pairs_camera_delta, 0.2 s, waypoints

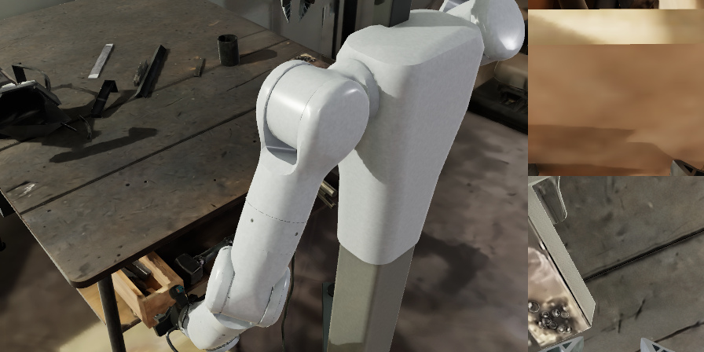R 72 -375 1314, -5 67 74, -96 16 -21, 23. L -226 326 1324, -53 10 84, 75 -41 52, 54. Camera 1107, 0 -79 -62

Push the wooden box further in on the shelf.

R: position x=+0 y=+0 z=+0 grip=-1 | L: position x=-12 y=-22 z=-1 rotation rx=+1.1 ry=-0.6 rz=+0.6 grip=+1
